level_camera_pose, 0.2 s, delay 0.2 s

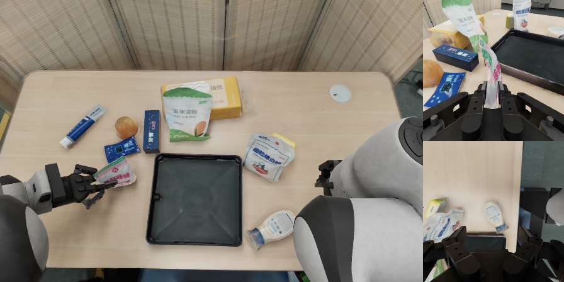R 231 583 101, 3 100 -2, 0 -2 -100, 85. L -297 795 214, 78 50 38, 44 0 -90, 17. Camera 877, 0 92 39, 100 0 0
R558646275503600498500498400085 L426699304578550538544500410017

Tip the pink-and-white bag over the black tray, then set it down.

L429682303573561532541500409000
